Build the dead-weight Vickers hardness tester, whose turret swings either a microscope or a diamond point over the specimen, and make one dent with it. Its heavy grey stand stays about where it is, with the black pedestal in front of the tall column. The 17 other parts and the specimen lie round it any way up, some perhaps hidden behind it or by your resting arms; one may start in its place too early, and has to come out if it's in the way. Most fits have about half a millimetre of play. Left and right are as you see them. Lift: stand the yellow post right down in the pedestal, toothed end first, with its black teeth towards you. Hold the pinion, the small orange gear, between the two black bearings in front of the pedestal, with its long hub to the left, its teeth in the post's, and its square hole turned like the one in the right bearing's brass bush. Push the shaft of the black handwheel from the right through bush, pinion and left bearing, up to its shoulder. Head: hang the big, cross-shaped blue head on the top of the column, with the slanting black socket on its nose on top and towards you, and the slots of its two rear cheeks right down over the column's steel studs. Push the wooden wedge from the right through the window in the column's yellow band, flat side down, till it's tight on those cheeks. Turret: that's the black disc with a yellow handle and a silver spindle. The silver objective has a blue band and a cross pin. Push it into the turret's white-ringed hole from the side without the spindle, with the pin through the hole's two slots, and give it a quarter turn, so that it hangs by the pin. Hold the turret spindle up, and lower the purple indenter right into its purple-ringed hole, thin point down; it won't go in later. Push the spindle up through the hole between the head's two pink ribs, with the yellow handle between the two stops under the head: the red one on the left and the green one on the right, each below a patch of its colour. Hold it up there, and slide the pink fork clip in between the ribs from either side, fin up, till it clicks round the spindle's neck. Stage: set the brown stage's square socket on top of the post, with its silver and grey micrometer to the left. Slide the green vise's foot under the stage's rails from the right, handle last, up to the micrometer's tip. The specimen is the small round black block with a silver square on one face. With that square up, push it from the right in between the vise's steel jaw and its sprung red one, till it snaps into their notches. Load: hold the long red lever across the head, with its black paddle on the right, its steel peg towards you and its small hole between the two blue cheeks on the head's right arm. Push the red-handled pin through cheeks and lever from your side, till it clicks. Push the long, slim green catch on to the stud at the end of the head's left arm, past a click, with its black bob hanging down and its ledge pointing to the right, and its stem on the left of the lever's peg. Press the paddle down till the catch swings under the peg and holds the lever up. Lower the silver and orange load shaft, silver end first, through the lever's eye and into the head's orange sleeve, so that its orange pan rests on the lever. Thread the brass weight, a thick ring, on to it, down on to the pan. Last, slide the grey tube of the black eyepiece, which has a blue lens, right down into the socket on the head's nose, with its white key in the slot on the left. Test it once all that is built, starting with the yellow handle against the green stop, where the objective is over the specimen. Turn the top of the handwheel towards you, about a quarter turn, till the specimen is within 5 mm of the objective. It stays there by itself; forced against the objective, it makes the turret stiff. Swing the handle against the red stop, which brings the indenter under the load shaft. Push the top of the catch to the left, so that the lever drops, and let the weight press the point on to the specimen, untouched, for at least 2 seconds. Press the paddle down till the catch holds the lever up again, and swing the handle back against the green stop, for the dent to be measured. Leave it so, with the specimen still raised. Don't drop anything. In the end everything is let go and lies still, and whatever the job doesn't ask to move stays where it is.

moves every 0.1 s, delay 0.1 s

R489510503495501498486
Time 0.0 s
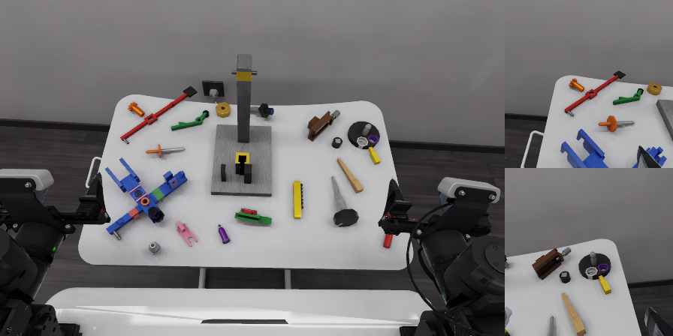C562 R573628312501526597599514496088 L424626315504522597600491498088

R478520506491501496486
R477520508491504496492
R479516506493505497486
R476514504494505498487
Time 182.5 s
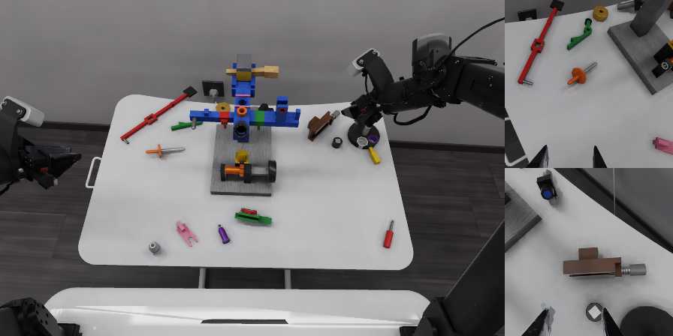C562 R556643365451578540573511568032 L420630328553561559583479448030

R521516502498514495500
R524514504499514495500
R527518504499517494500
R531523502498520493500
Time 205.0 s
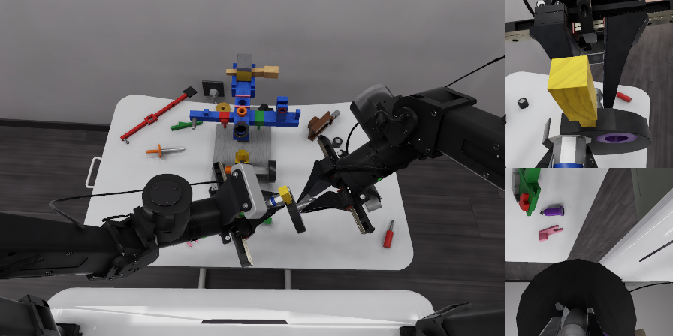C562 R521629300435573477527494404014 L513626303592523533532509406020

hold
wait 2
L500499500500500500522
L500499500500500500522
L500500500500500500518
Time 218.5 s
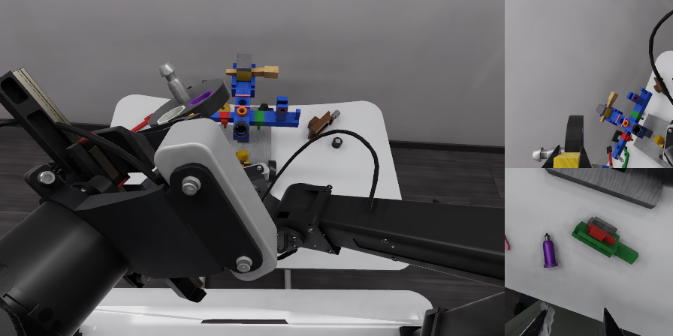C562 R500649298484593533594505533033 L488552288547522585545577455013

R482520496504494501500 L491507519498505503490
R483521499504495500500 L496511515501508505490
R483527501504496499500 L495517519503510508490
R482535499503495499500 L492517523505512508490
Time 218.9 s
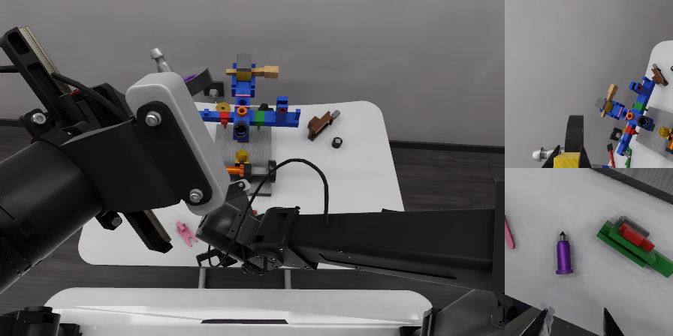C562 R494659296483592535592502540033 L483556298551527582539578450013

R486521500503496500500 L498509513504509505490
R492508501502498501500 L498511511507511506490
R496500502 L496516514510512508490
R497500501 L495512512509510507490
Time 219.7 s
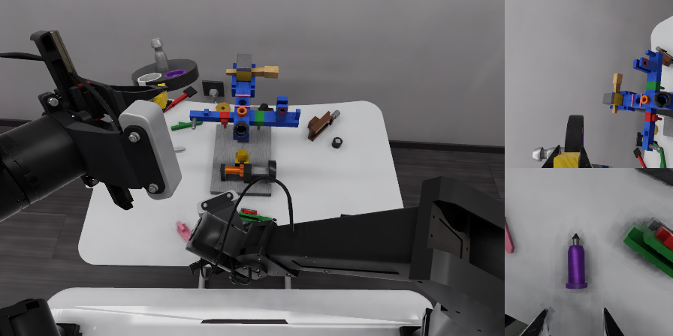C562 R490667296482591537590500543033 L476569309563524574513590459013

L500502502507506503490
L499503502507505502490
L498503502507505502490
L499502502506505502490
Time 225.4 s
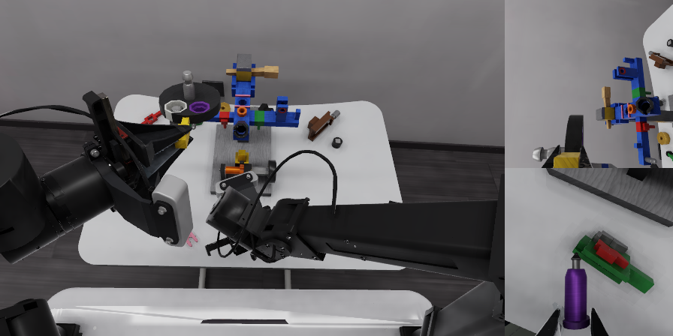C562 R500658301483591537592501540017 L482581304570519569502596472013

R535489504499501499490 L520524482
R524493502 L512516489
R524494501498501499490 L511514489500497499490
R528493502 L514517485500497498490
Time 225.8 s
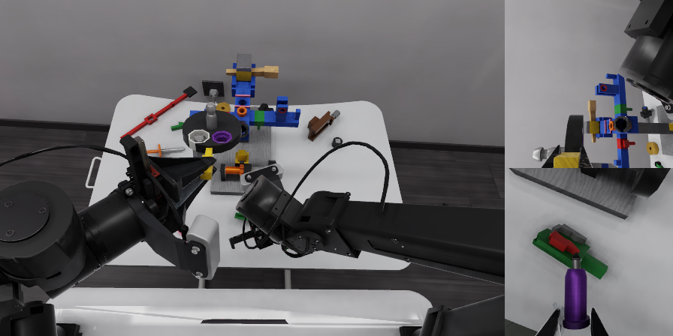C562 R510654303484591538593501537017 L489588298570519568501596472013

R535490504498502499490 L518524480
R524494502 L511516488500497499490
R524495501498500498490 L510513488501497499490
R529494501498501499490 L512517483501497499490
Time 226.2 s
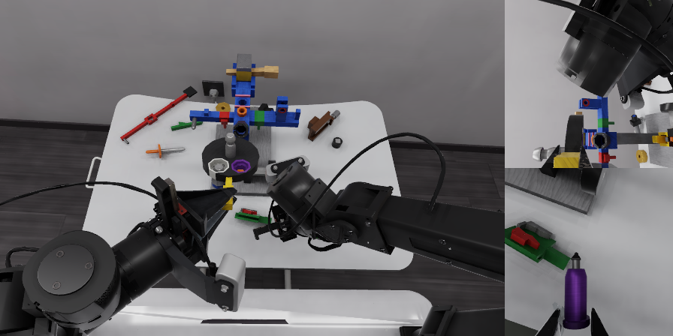C562 R520650305486592538594501533017 L495595292571519568501596472013

R536492503499502499490 L516524478
R524495501 L509516486500497499490
R524495500498501499490 L502505496500497498490
R529493501498502500490 L497499502500497498490
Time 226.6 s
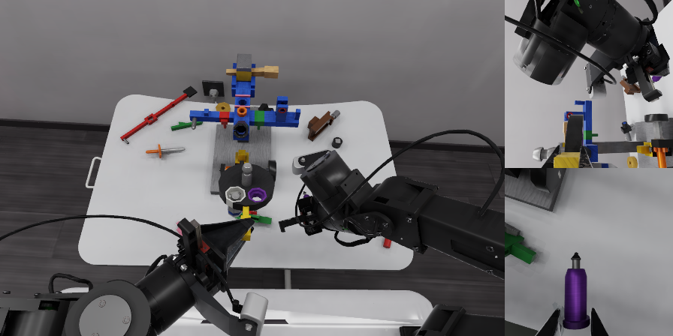C562 R531646307488592538595501530017 L500601285571518568501596473013

R536491503498503500490 L497500502
R522496500 L497502502
R521496500498501500490 L498502502
R528493501499503500490 L498502502
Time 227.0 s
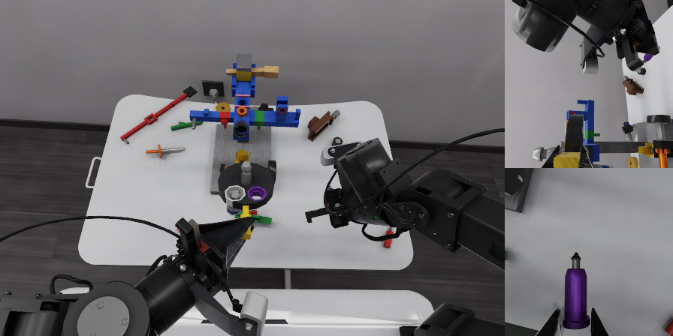C562 R542642308489592538597502525017 L500601285570518569502596473013

R536489503500504499490 L498501501
R521494501
R520494501499501500490
R525490503499504501490
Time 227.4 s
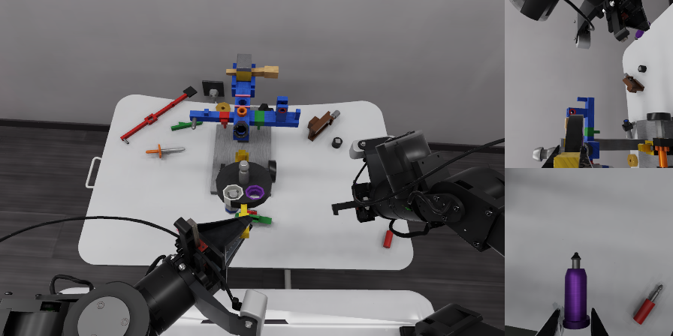C562 R553639309492592539598501519017 L499601285569518570502596473013

R531487505500505501490
R519492503
R514494501499501501490
R513494501499502501490
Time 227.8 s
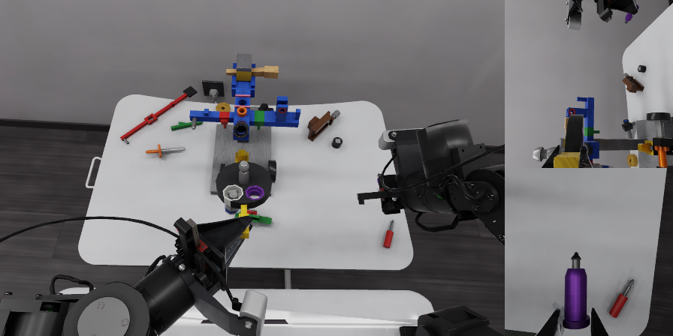C562 R563635311495592540599501511017 L499602285569518570502596473013

R515493502500502501490
R511494502500501501490
R508496502
R506497501500500501490
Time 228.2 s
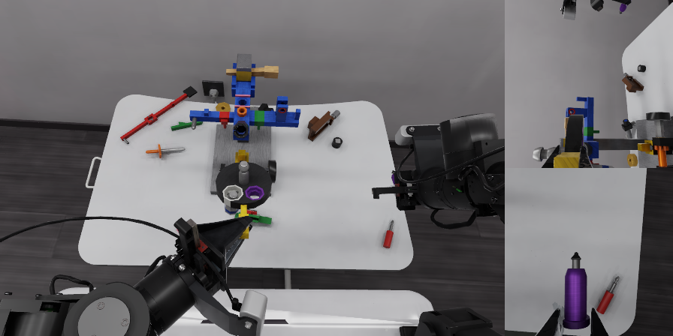C562 R568633312497591541600500507017 L499602285569518570502596473013

R505497501
R504497501500500501490
R504497502
R504497502500500501490
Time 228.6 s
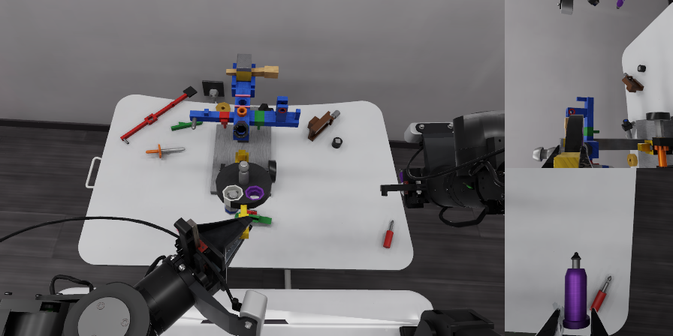C562 R571631312498591541600500505017 L499602285569518570502596473013

R502498502
hold
R498501500
R497501501
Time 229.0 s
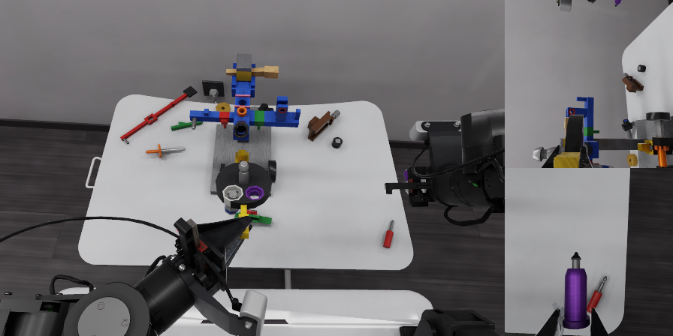C562 R572631312498591541600500504018 L499602285569518570502596473013

R497500501
R498500501
hold
hold
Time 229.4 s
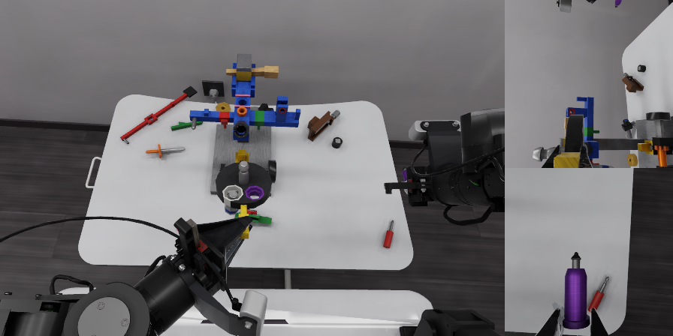C562 R572631312497591541600501505018 L499602285569518570502596473013

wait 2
R490494496496504505490
R479488491491508510490
R473484486487512513490
R473485483485514513490
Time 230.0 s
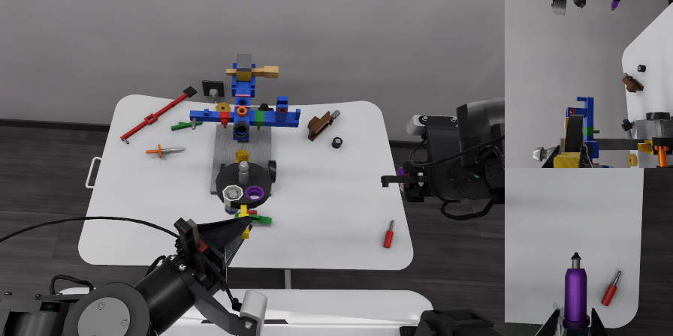C562 R566626311491594534599510499018 L499602285569518570502596473013

R473484482484515512490
R472483481484515511490
R472482481484515511490
R472482482484515510490
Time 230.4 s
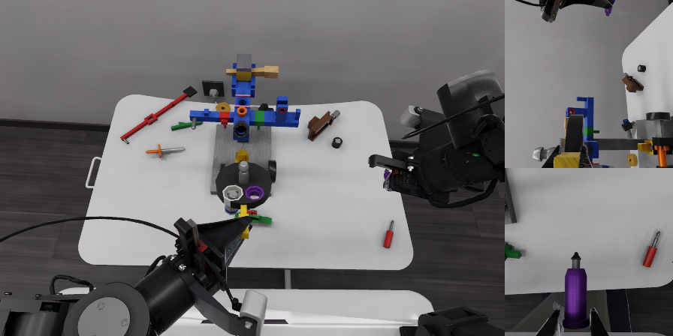C562 R555619305482596519596522480018 L499602285569518570502596473013

R472482483484516510490
R471482484485516510490
R471483485485516510490
R471483486485516510490
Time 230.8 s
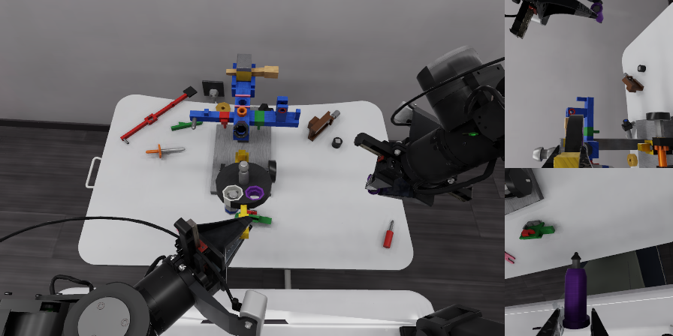C562 R544612301472596507587529460018 L499602285569518570502596473013

R472484488484516510490
R472484489484516510490
R472484490484516510490
R472484491484516510490
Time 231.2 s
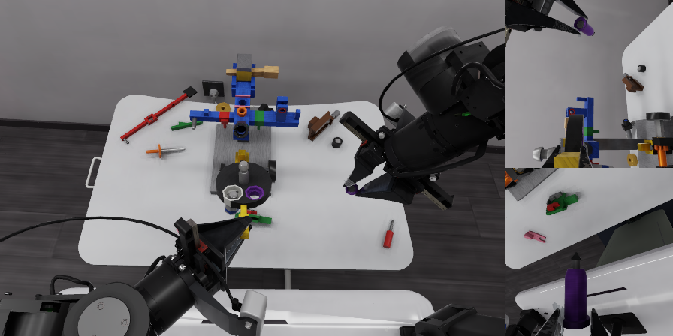C562 R534606298462592498576530443018 L499602285569518570502596473013

R473485492484515510490
R473485493484514509490
R474485494483514509490
R474485495483514510490
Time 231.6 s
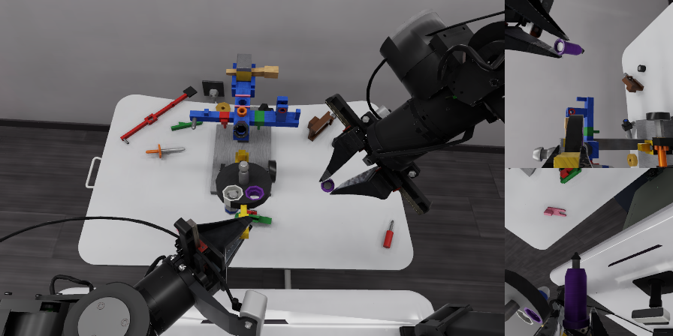C562 R523599297448585489559526424018 L499602285569518570502596473013

R475486496483514510490
R475485498483513510490
R476486499482512510490
R477486500482512510490
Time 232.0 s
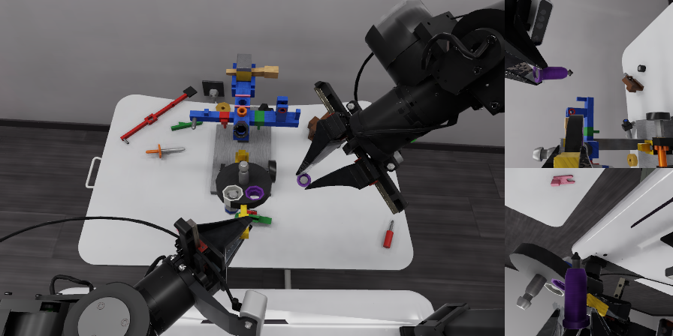C562 R514594296436575482544516411018 L499602285569518570502596473013

R478486500481511509490
R479485501481511509490
R481487502481510509490
R482487503481510510490
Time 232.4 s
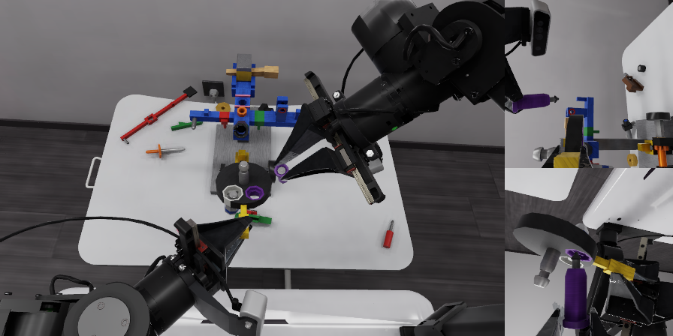C562 R506590297426564477530500405018 L499602285569518570502596473013

R483490504480509510490
R485492504479509510490
R489500502483507507490
R493504500487505506490
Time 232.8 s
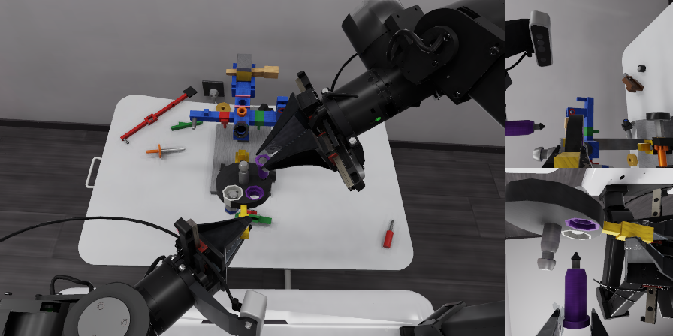C562 R501588299418550473521482404018 L499602285569518570502596473013

R495506499491503504490
R497501498494502504490
R498501497496501503490
R499503496497500502490
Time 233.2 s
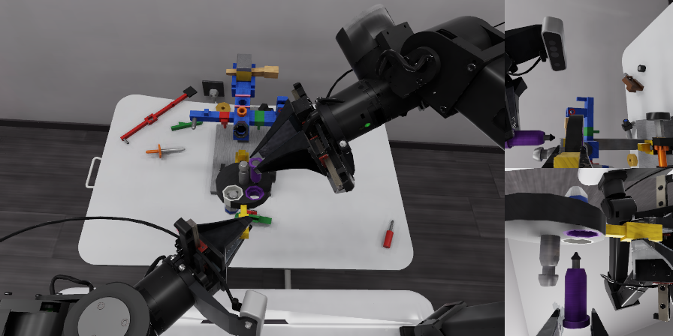C562 R500590299415545472519476405018 L499602285569518570502596473013

R500505496
R500504495
R500501496
R499498497
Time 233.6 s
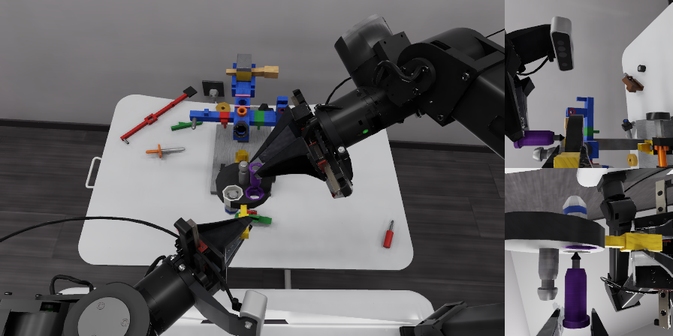C562 R500593299415545472519475405018 L499602285569518570502596473013

R499498497
R500498497
R500498497
R500498497
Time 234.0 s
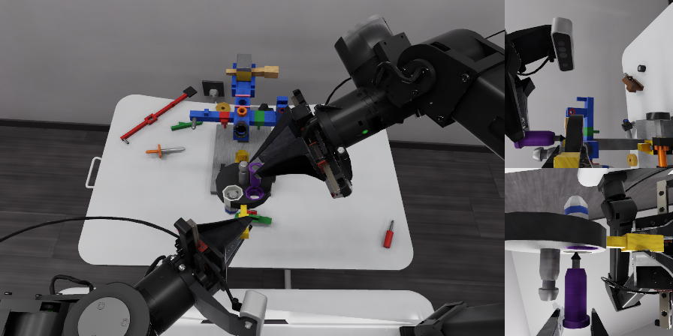C562 R500593299415545472518475405018 L499602285569518570502596473013

R500498498
hold
hold
hold
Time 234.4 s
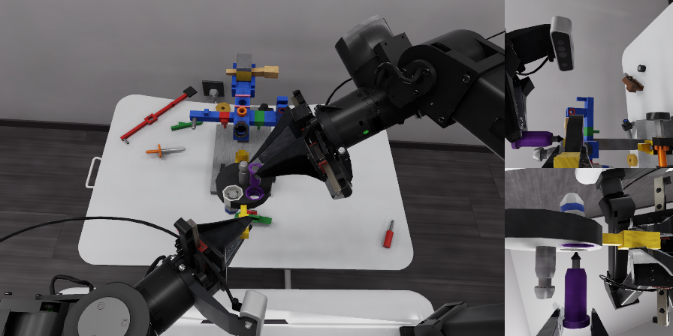C562 R500592299415544471519475405018 L499602285569518570502596473013

hold
R500501499
R500502499501500500490
R500503499
R500503500
R499505500
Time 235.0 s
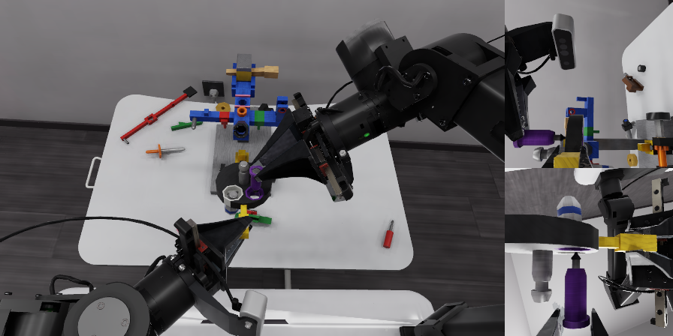C562 R500593298415544471519474405018 L499602285569518570502596473013

R499506500
R499506500
R499505500
R499508499
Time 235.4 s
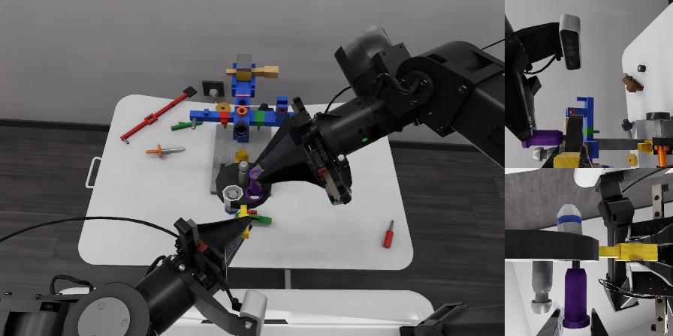C562 R500595297415544471519474405018 L499602285569518570502596473013

R500511498
R500511498
R499506500
R499506500
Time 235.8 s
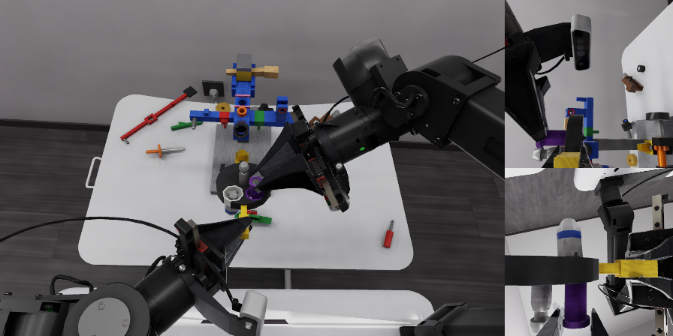C562 R500598296415544471519474405018 L499602285570518569502596473013

R500508500
R500509499
R500509499
R500507499
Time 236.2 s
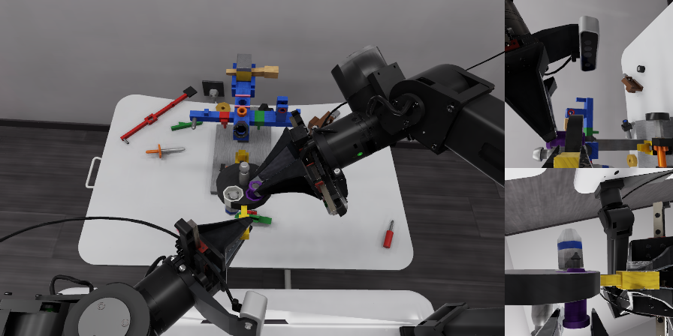C562 R500600296415543471519475405018 L499602285570518569502596473013

R499504500
R499502501
hold
hold
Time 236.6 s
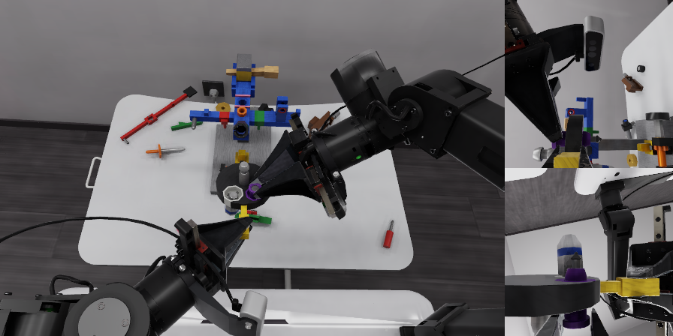C562 R500601296415543471519475405018 L499602285570518569502596473013

hold
hold
hold
hold
hold
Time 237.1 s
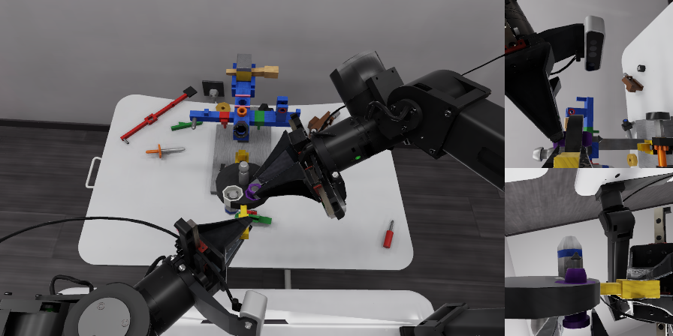C562 R500601296415544471519475405018 L499602285569518570502596473013

R500501500501500500514
R500500500501500500510
R501500500500500500508
hold
hold
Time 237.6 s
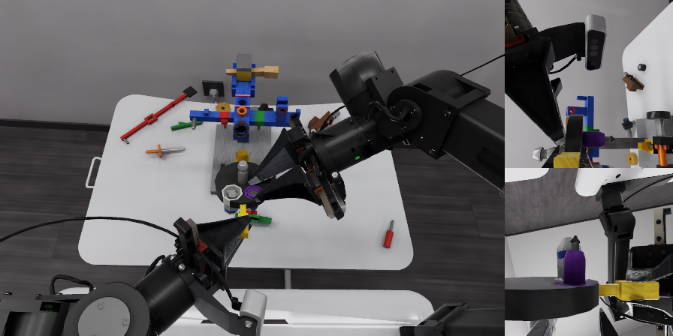C562 R500601296415544472519475405027 L499602285569518570502596473013

hold
R505498501
R509495503
R514492505
R516490504
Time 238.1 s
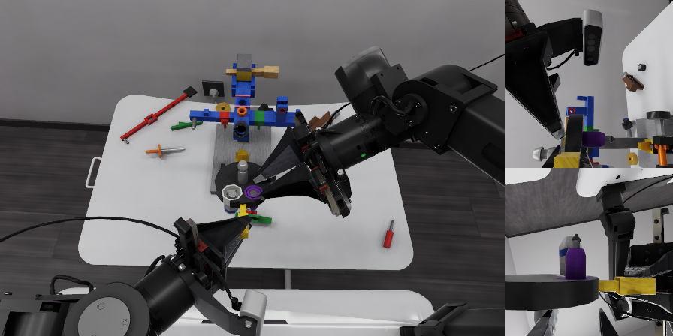C562 R502600297415545472518475405027 L499602285569518570502596473013

R511497499506495499500 L492499495498495501490
R505504494512491498500 L484497491496491502490
R499511494515489496500 L473490492496486501490
R496513495515490496500 L466484495498484500490
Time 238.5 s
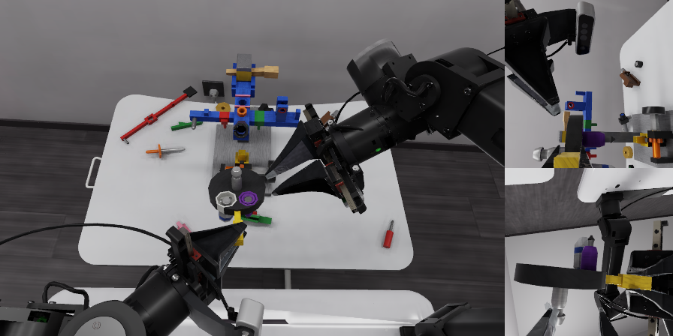C562 R506600297418549471523483404027 L496600282566520573503596471013

R495512497513492497500 L468483498499485499490
R495512498513493497500 L471481507499486498490
R494513498513492497500 L473477514499488497490
R494512498513492497500 L474475516499489497490
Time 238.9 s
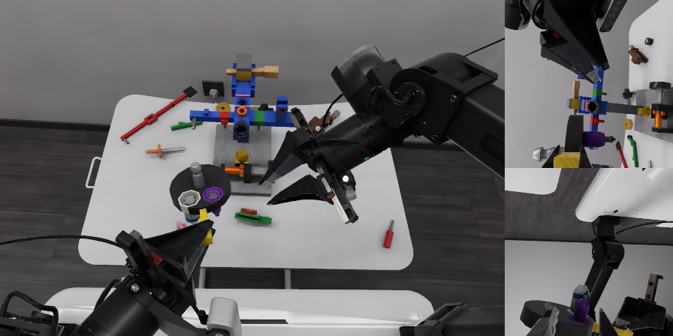C562 R504605295424558471534499406027 L486591282554520582513594469013

R494513499513493497500 L479478524499490499490
R494514500513493497500 L484482531499492502490
R494513500513493497500 L488484531499494503490
R493513501513492498500 L491484530501496504490
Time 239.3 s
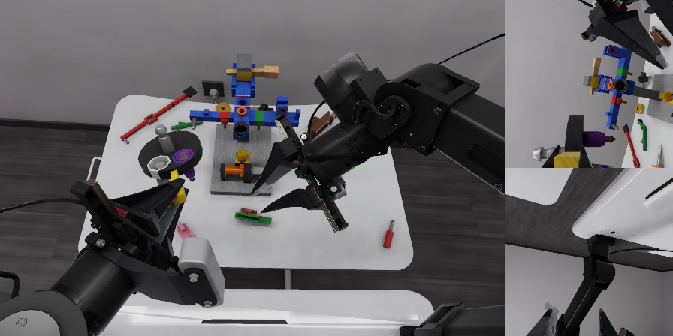C562 R502609294428564473542509410027 L480583291545520587520593468013

R493514501513492497500 L492485531502497506490
R493514501513492497500 L492484531503498505490
R492514501513492497500 L491482530504498505490
R492515502514492498500 L490482530505498506490
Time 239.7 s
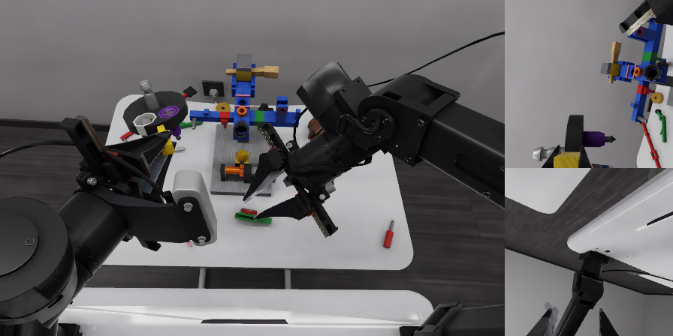C562 R499614293433571476553522418027 L475577305539521590517594471013

R492515503513493498500 L489481529505498506490
R491516503515492497500 L494488517504500504490
R489518503518490497500 L500495506
R487520504520489497500 L502499500
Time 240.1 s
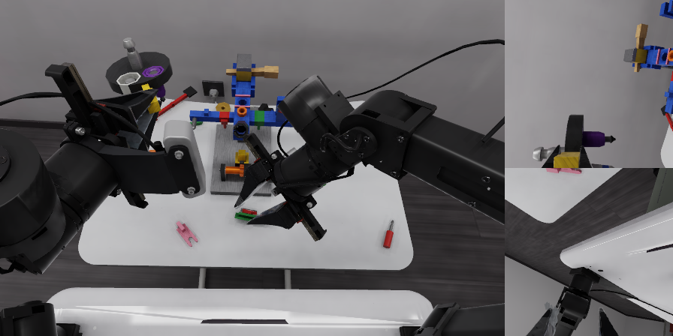C562 R496620293438577482562533429027 L473572312537518591513596476013

R487520506520489497500
R486520507520489497500
R486519506520489496500
R486519506520488496500
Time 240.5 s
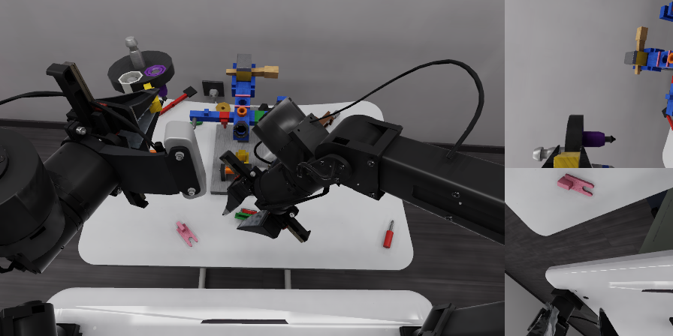C562 R492627293443582490571543445027 L473572312537518591513596476013

R486519507520488497500
R487519508520489497500
R486518508520489497500
R486517508520489497500
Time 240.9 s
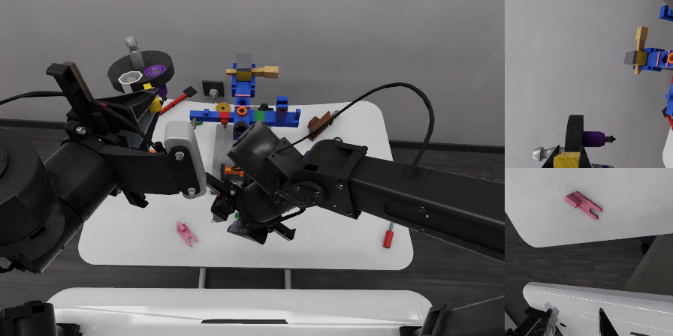C562 R486635294448585502581550470027 L473572312537518591513596476013

R486518508520488496500
R486517508521488496500
R486517508521489496500
R487516508520489496500
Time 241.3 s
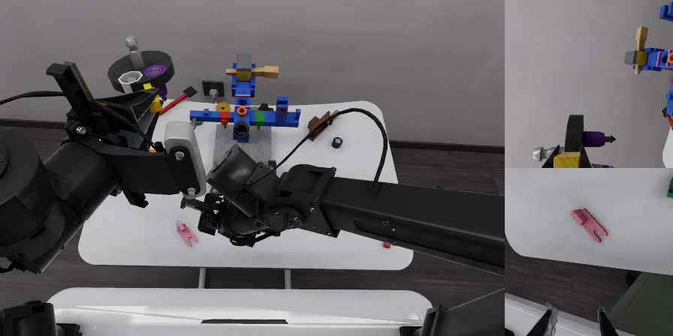C562 R482642295451586514587550494027 L473572312537518591513596476013

R487516508520489496500
R488516508520488496500
R488516508520488496500
R488515509520488495500
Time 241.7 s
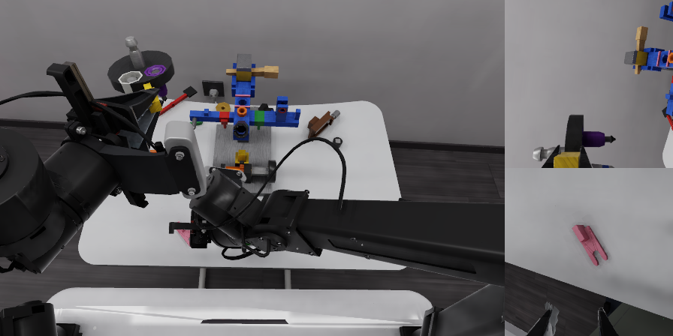C562 R478649296453585525588543518027 L473572312537518591513596476013

R488514508520489495500
R489514508520489495500
R490514508520488495500
R490514508519488494500
